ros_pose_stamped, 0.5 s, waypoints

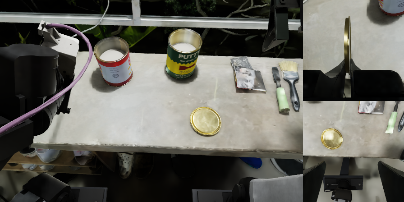R 284 -274 312, 47 0 -88, 2 -100 1, 87. L 237 225 204, 82 20 -54, -4 -92 -39, 6. Camera -9 -7 586, 50 2 -87, 2 -100 -1
right_pose: {position: {x: 0.2839, y: -0.2738, z: 0.3124}, orientation: {x: 0.971, y: 0.010, z: 0.240, w: 0.005}}
right_gripper: {position: 0.0870}
left_pose: {position: {x: 0.2366, y: 0.2251, z: 0.2043}, orientation: {x: -0.872, y: 0.108, z: -0.447, w: 0.170}}
left_gripper: {position: 0.0063}

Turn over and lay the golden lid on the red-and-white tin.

right_pose: {position: {x: 0.2840, y: -0.2737, z: 0.3124}, orientation: {x: 0.971, y: 0.011, z: 0.241, w: 0.004}}
left_pose: {position: {x: 0.2829, y: 0.2056, z: 0.2335}, orientation: {x: -0.849, y: -0.095, z: -0.512, w: -0.091}}
left_gripper: {position: 0.0000}
